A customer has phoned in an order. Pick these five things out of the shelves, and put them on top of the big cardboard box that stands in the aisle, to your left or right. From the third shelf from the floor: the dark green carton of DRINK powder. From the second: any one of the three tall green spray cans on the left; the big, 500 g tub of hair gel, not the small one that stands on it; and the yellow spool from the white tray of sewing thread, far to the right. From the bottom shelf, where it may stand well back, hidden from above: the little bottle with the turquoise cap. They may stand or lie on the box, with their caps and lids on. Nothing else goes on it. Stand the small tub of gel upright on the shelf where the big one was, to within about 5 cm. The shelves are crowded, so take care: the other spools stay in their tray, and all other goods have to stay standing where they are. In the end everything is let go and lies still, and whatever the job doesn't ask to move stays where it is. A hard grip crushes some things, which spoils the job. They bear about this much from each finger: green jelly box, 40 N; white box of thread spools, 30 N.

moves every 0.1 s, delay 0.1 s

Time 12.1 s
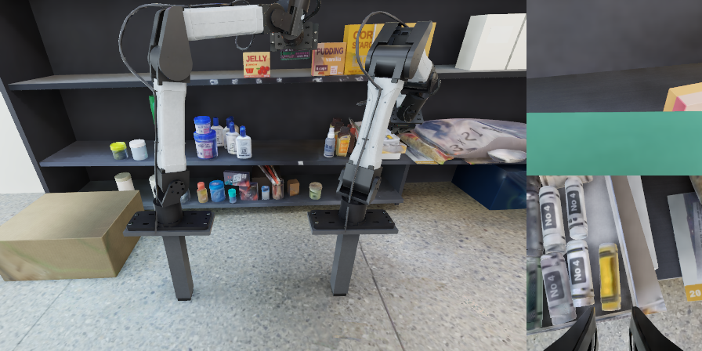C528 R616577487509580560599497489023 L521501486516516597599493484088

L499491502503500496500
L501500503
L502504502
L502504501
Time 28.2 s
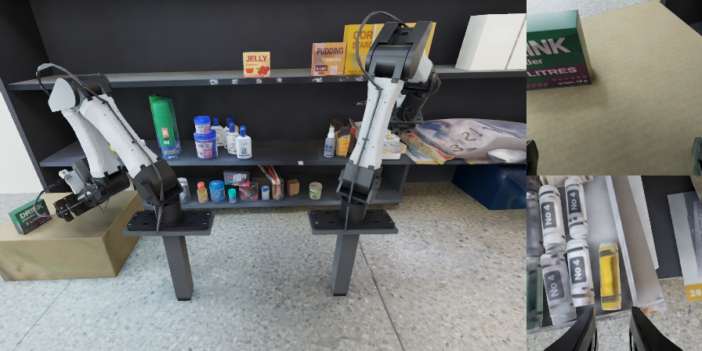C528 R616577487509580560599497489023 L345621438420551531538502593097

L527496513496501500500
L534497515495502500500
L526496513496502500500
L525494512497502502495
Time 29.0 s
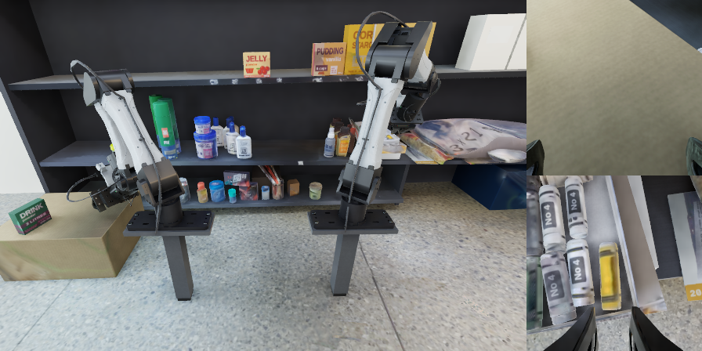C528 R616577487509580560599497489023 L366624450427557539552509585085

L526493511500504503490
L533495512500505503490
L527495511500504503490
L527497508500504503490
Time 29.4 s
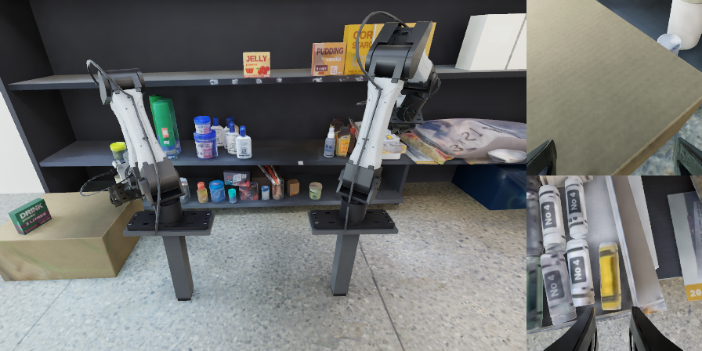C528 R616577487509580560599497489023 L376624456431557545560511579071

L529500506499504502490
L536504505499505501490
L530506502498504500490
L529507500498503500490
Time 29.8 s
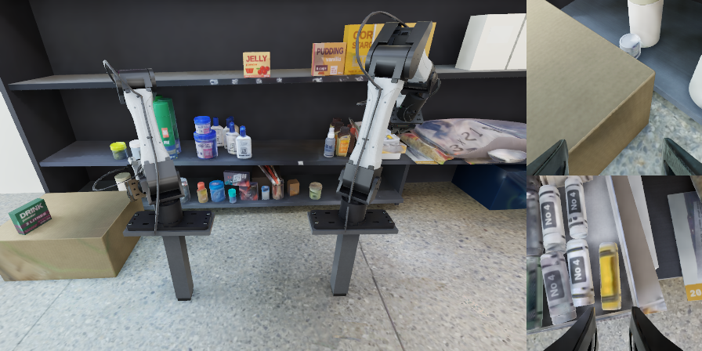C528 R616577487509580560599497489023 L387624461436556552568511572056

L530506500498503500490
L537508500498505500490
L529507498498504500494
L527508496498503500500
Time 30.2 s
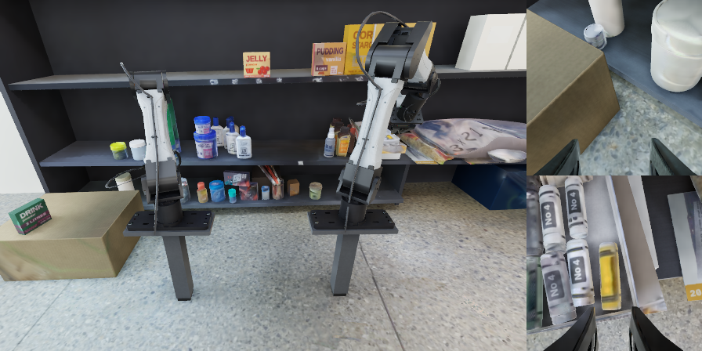C528 R616577487509580560599497489023 L399627464442558558576511565043

L528507497498503500500
L536509497497504500500
L529508496497503500500
L526511492497503501500
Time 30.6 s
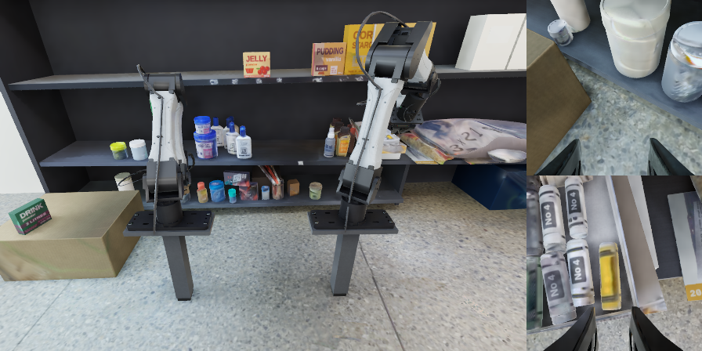C528 R616577487509580560599497489023 L411627468449558564582509557043

L526514490495503502500
L534515492495505502500
L527508496498504502500
L524509495498503503500
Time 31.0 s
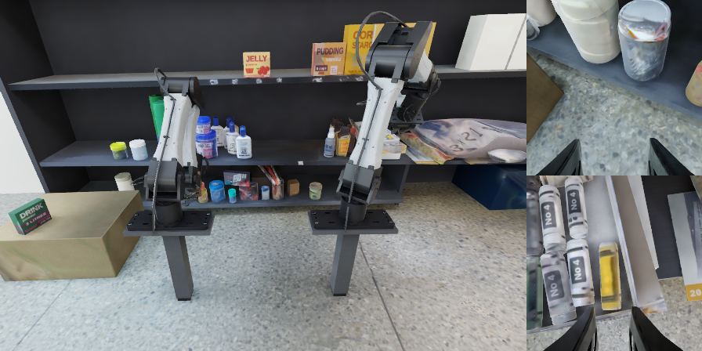C528 R616577487509580560599497489023 L423631468457559568588510547043

L524512494497504504500
L531513497498506504500
L525510498498505503500
L523510498499504504500
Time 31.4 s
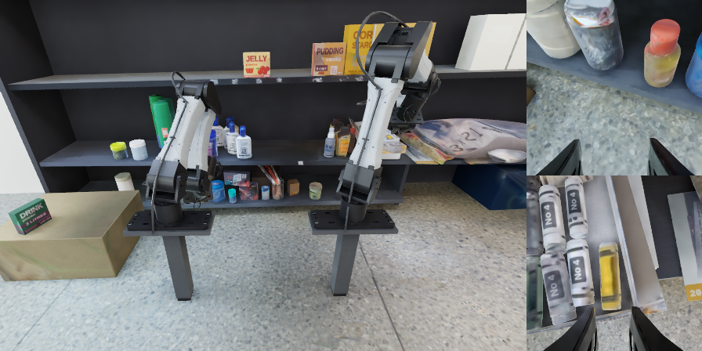C528 R616577487509580560599497489023 L434633469464559572592511537042

L524512497499505504500
L531515497499507505500
L524512496499506504500
L523510498500506504500
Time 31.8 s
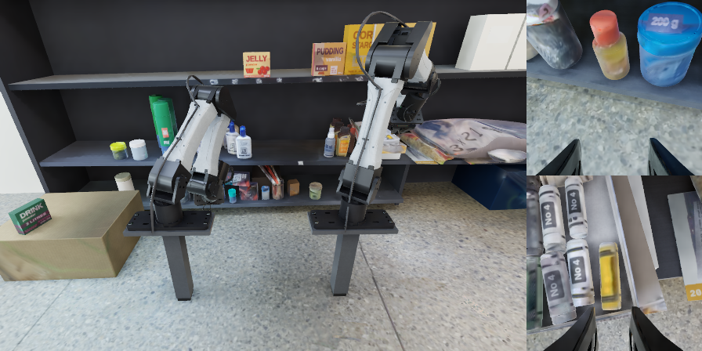C528 R616577487509580560599497489023 L446636471472558577596511526042

L524511498500506504500
L531513501502509504500
L525510500502507504500
L523510501503507504500
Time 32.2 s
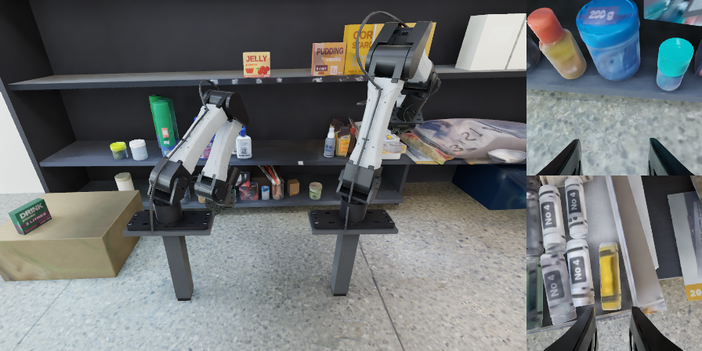C528 R616577487509580560599497489023 L457640472481557580598511515042

L525508504504507503500
L528509506505508503500
L527507505505508503500
L513505509505503503500
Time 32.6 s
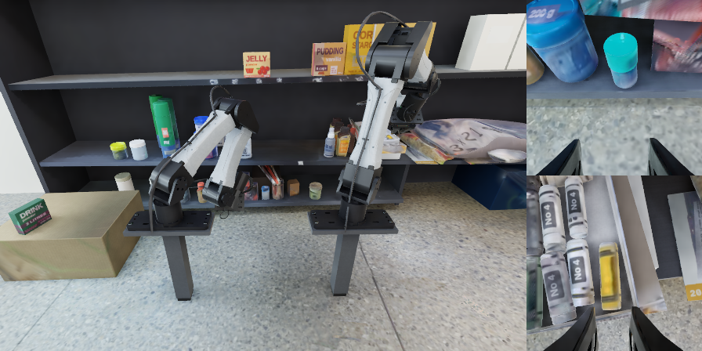C528 R616577487509580560599497489023 L467643474490554583599509506042

L501504513504499502500
L495503515504497502500
L492503514504496502500
L492504511503496502500
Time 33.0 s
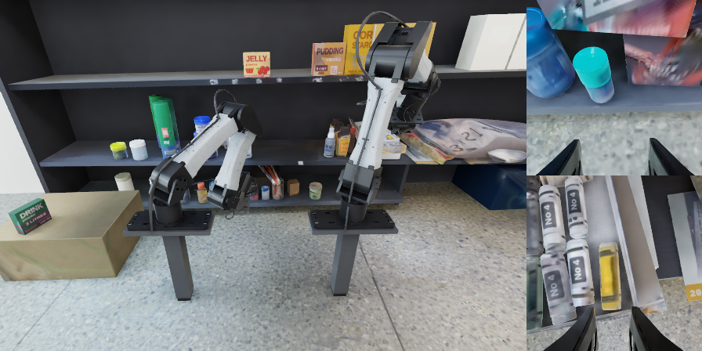C528 R616577487509580560599497489023 L469644479490550586599507507042

L493504508502497502500
L493503508502497502500
L493503508502497502500
L493504508502497502500
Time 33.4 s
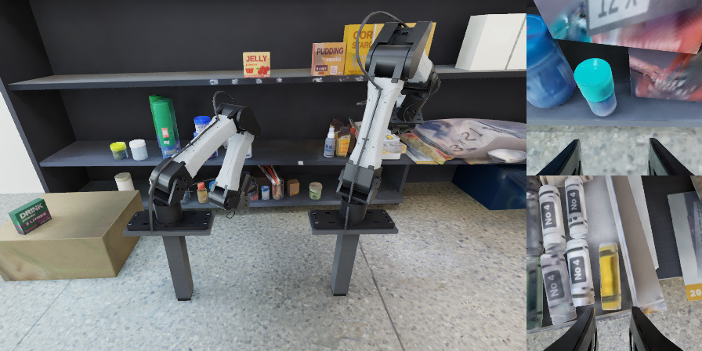C528 R616577487509580560599497489023 L468644482489548587599506509042

L494504505501497503500
L494503502500498503500
L494503499500498503500
L493503498499498503500
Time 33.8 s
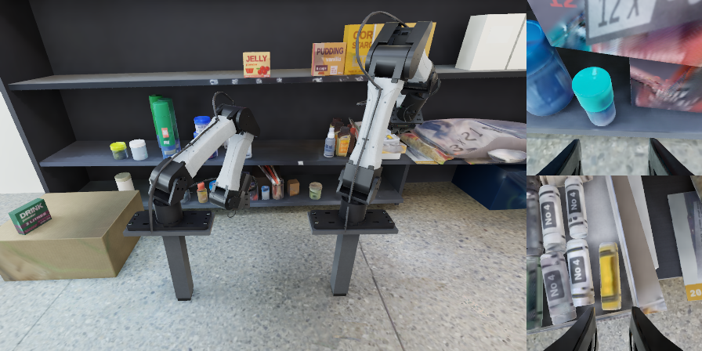C528 R616577487509580560599497489023 L469644483489547587599505510042

L493503498499498503500
L493503498499498504500
L493503498499498503500
L494503498499498503500
L495503498499499503500
L496503498
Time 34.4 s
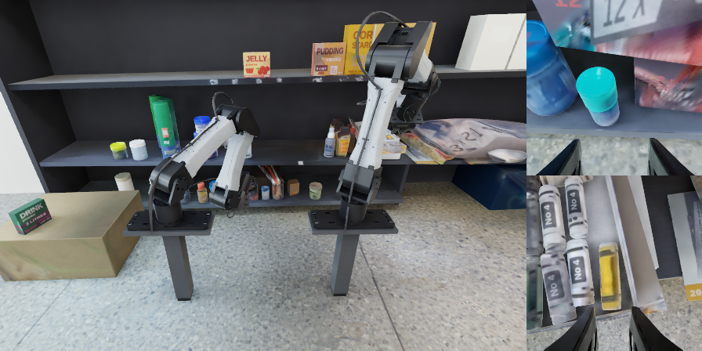C528 R616577487509580560599497489023 L467644483487547587599506511042

L497503499
L499502499
hold
hold
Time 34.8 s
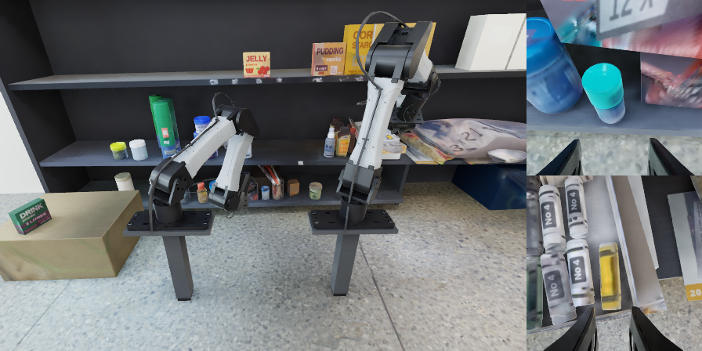C528 R616577487509580560599497489023 L467645483486547587599508511042

hold
L498502509502498499500
L495503518504496497500
L492503524505494496500
L491502524505494496500
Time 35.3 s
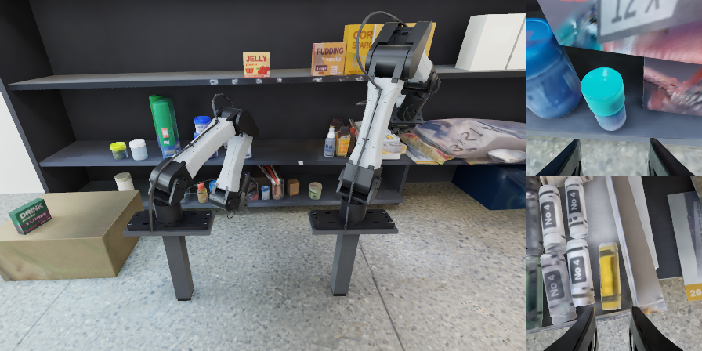C528 R616577487509580560599497489023 L465646488483545588599506516042

L495500516504496497500
L498501513503497498500
L498501512503498498500
L498501511503498498500
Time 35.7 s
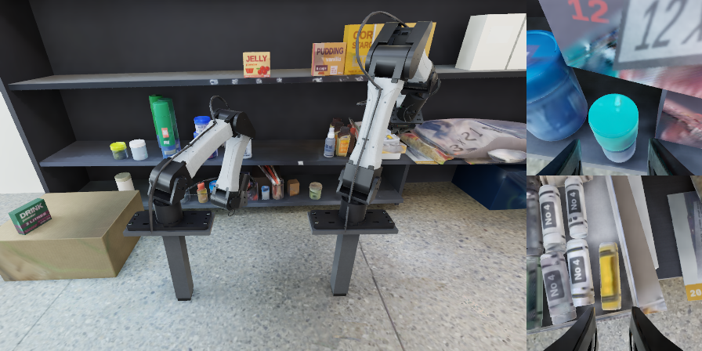C528 R616577487509580559599497489023 L464646492481542589598503519042

L497501511503498498500
L498500509502498498500
L499499510503498498500
L499499509503498498500
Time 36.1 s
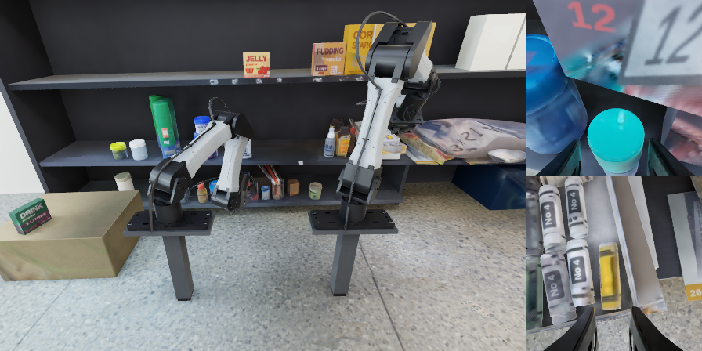C528 R616577487509580559599497489023 L463647495480540589598502521042

L499500506
L499500503
L499499502
L499499502
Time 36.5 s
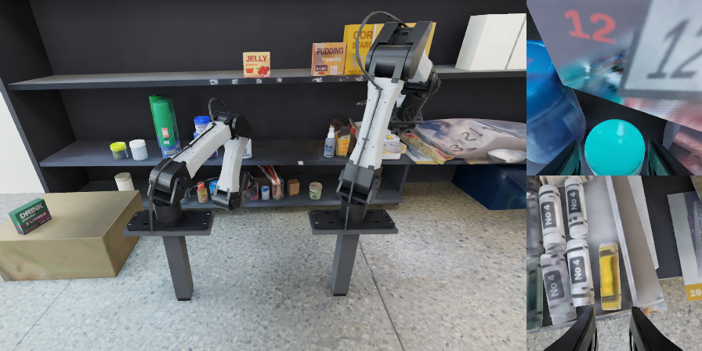C528 R616577487509580559599497489023 L463647496479540589597501522042

L500499502501500499480
L500499502501500499480
L501499501501500499489
L501499501501500499493
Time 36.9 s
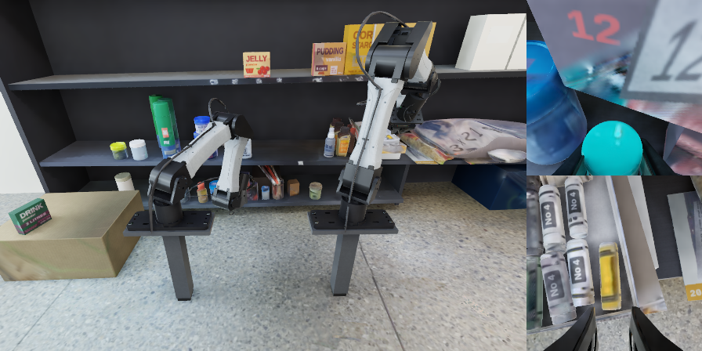C528 R616577487509580559599497489023 L462647497479539589597501523030

L501499501501500499493
L501499501500500499493
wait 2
L501495500
L501491500501501499490
L501491500
L501491500
L501491502
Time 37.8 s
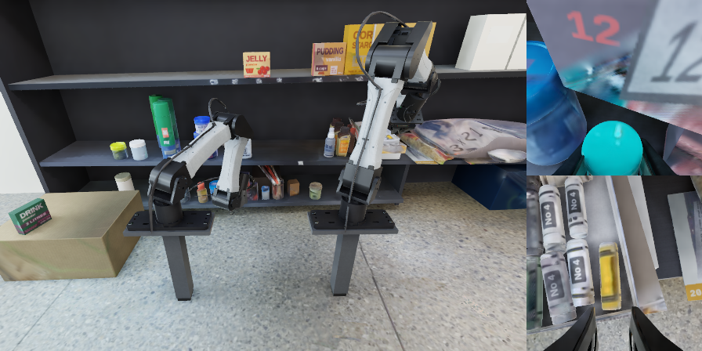C528 R616577487509580559599497489023 L462647497478539589597501523030

L502491502
L502490502
L503491501
L503491502
L504491503
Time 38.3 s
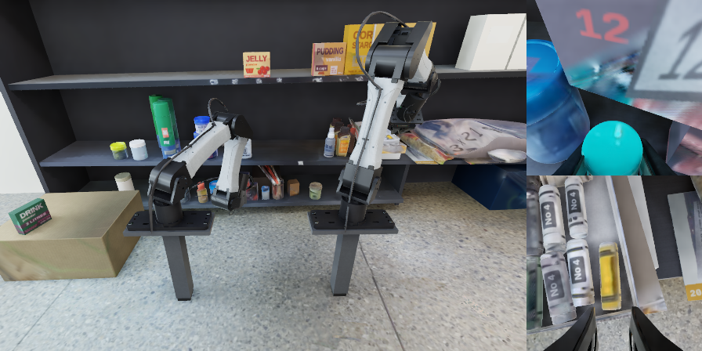C528 R616577487509580559599497489023 L462647496478540589597501523030

L504491504
L503492504
L502495503
L501498501
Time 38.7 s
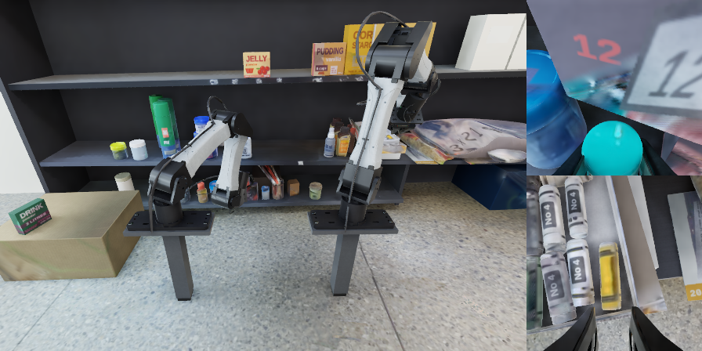C528 R616577487509580559599497489023 L463645497480539590598500522030

hold
hold
L503500485497502502490
L506499471494505504490
L501496460490506505490
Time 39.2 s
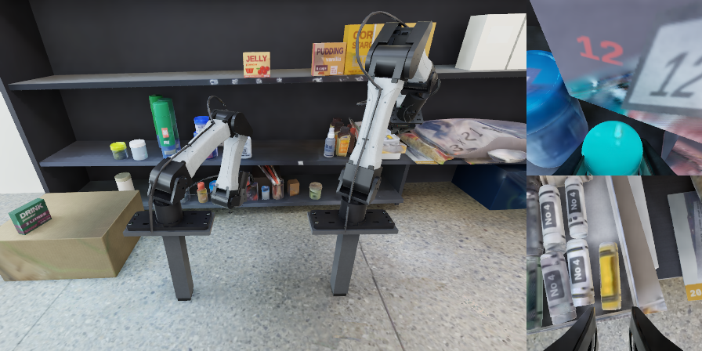C528 R616577487509580559599497489023 L462645492480543588598503520030

L498492458489505505490
L497492474493502503490
L485492485494498502490
L472495489493494501490
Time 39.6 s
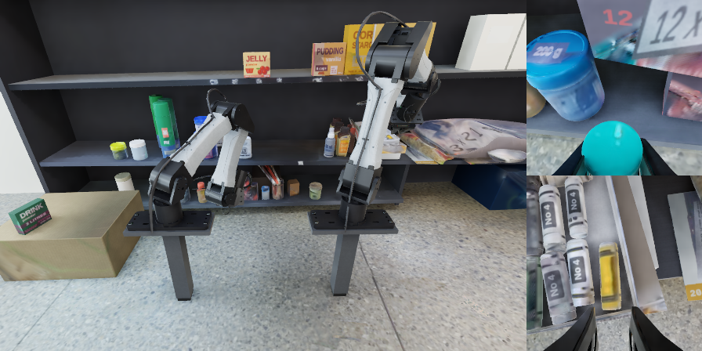C528 R616577487509580559599497489023 L462641484482547587598507516030

L461493487491491501490
L464497487492491502490
L465499488492492501490
L465500487492493500490
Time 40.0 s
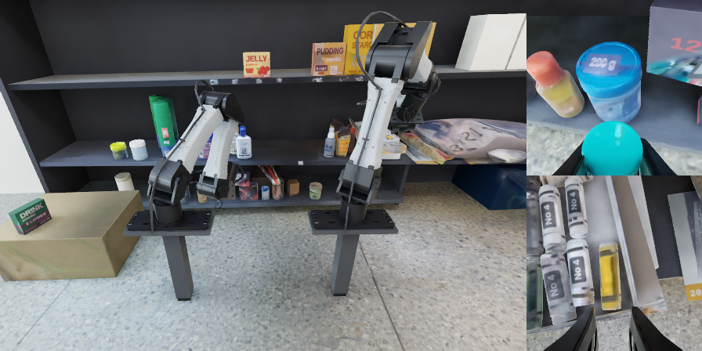C528 R616577487509580559599497489023 L451636482475550583597507525030

L458497485492491500490
L466498488493493500490
L469498488494494500490
L468498488494495500490
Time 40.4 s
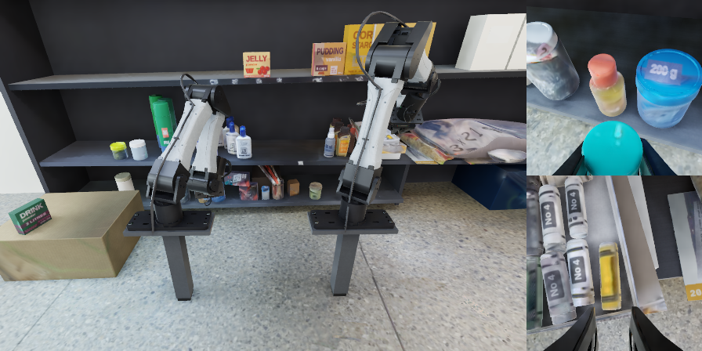C528 R616577487509580559599497489023 L439632480468552579594506534030

L460496486493493500490
L468498488494495501490
L471497490495496501490
L470498488495497501490
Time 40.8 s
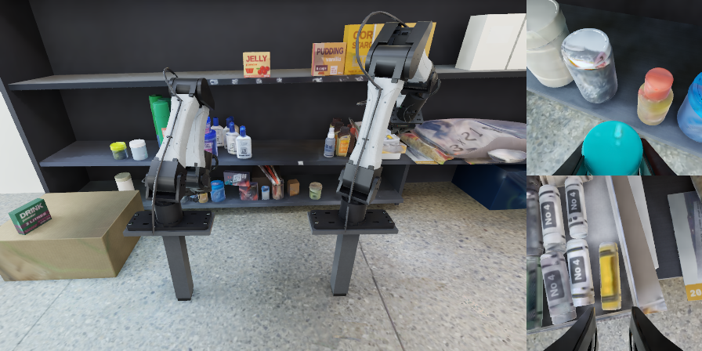C528 R616577487509580559599497489023 L427628477462554575590505543030

L463495487495495500490
L470496490496496500490
L473495492497498500490
L472497490496498501490
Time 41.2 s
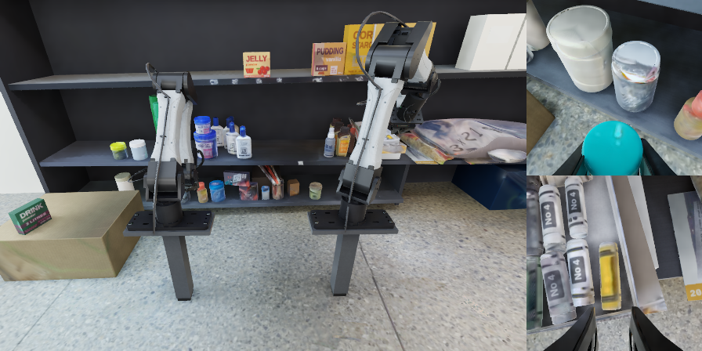C528 R616577487509580559599497489023 L415624475456553572586503550030

L465496487496497501490
L472498489497498501490
L474498490496499501490
L473498490496499501490
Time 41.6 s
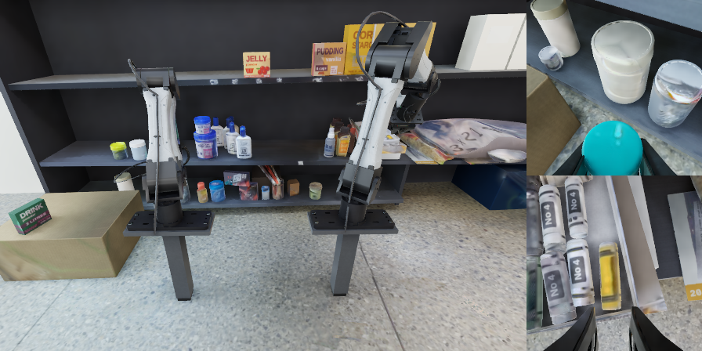C528 R616577487509580559599497489023 L404621471451553569583504556030

L465495489497497501490
L473498490497498501490
L476502488495499500490
L475503487494499499490
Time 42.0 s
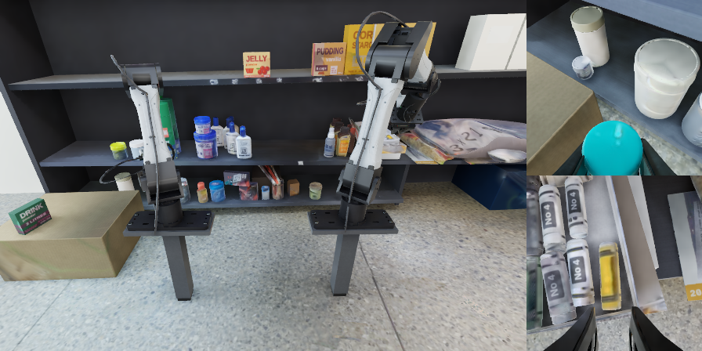C528 R616577487509580559599497489023 L392617468445551566578504562030

L467500485495497499490
L474501488496498499490
L476503490496499499490
L473503490496499498490
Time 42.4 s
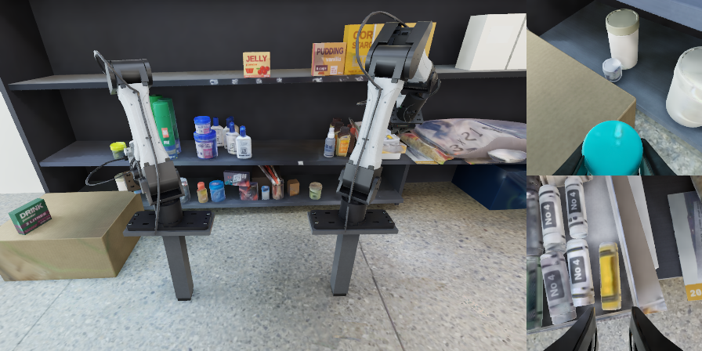C528 R616577487509580559599497489023 L382615462440552561574505567030

L465499488497497498490
L471498492
L473500492499499498490
L474504489498500497490
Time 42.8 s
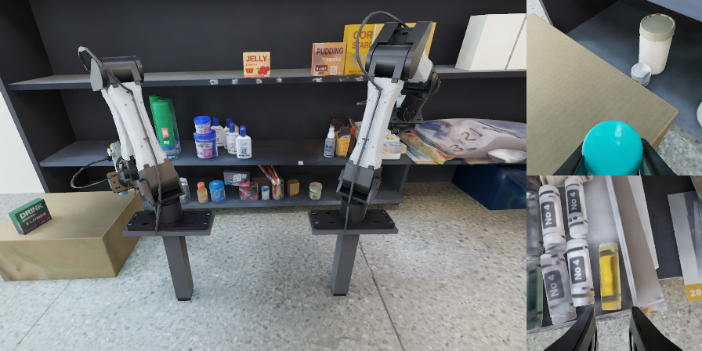C528 R616577487509580559599497489023 L371613456436552557569505572030

L467503484499498497490
L473501489
L473500490501499498490
L473500489501500498490
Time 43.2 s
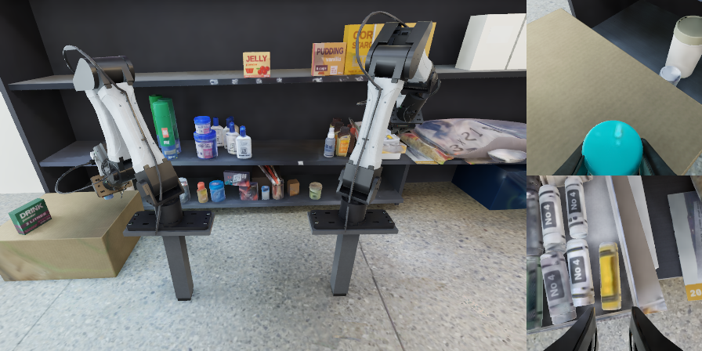C528 R616577487509580559599497489023 L361613449434553553564503577029

L466499483502498499490
L472500487502499499504
L474502487502500499500
L475505486503501499490
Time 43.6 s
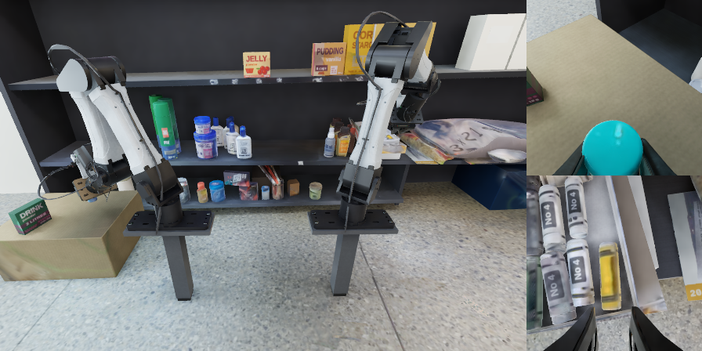C528 R616577487509580559599497489023 L350610441429549551558501581030

L470508480503500499490
L476511484
L478515484502502500504
L478516483503502501500
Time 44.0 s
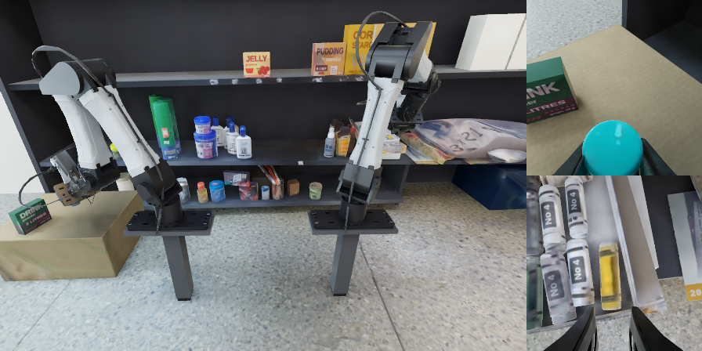C528 R616577487509580559599497489023 L342610434427547549555499584029

L475518478504501503490
L477512483504502504490
L484514494503504505490
L491517503502505504504
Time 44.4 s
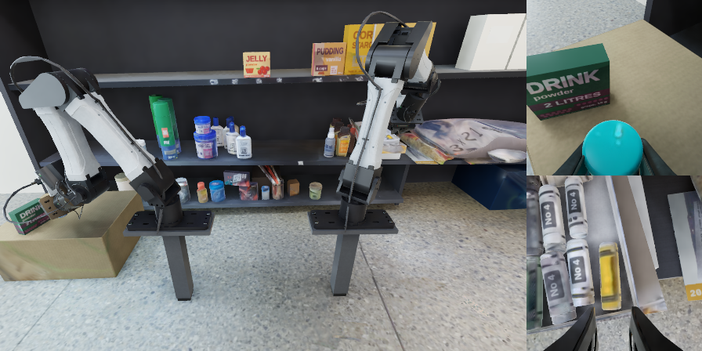C528 R616577487509580559599497489023 L336615425424545548552497586029

L495523506501505503500
L496522504500504502490
L495517503500503503490
L495511502500503503490
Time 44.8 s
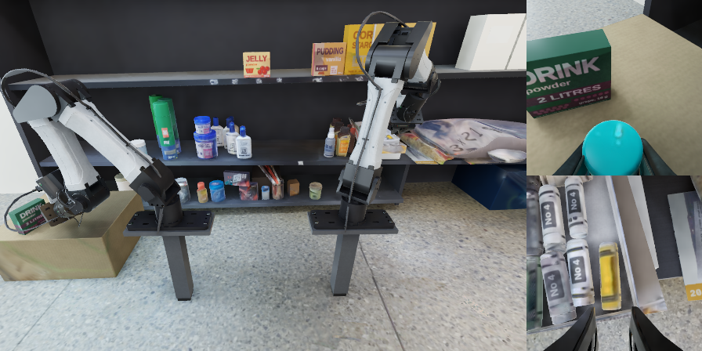C528 R616577487509580559599497489023 L336620426425544549553497584029

L496511502500502502504
L497513503
L497515503500502501490
L498517503
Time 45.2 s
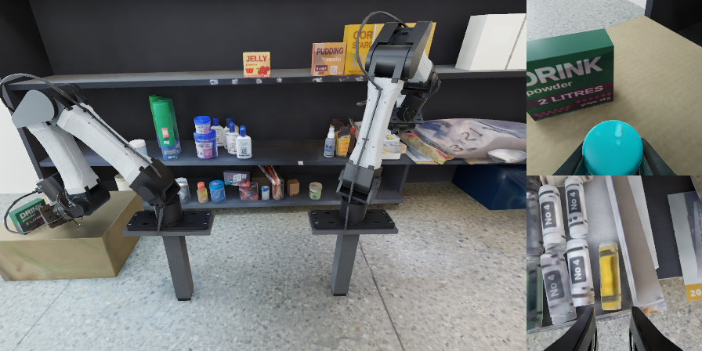C528 R616577487509580559599497489023 L335622426424542550554497584029

L499517503500502500504
L499516503
L499513503500502500490
L498511503
